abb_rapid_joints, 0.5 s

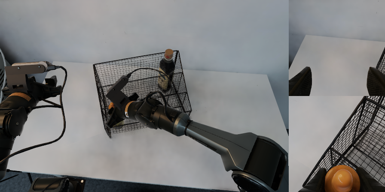R joints 59 104 -80 -5 24 4, 267 142 204, 37 61 -70, 85 -52 0, 29. L joints 7 47 -51 2 37 -2, 273 334 343, 85 16 -50, 16 -99 -6, 55. Camera -36 1 789, 53 5 -85, 8 -100 0
T_ROB_R: MoveAbsJ [59.3,103.5,-79.8,-5.3,24.2,4.2], vmax, fine, tool0;
T_ROB_R: g_MoveTo 29.4;
T_ROB_L: MoveAbsJ [7.3,47.1,-51.4,1.5,37.5,-1.6], vmax, fine, tool0;
T_ROB_L: g_MoveTo 54.7;

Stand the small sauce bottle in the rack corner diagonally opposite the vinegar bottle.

T_ROB_R: MoveAbsJ [59.1,105.1,-77.2,-5.3,20.6,3.9], vmax, fine, tool0;
T_ROB_R: g_MoveTo 56.5;
T_ROB_L: g_MoveTo 55.7;
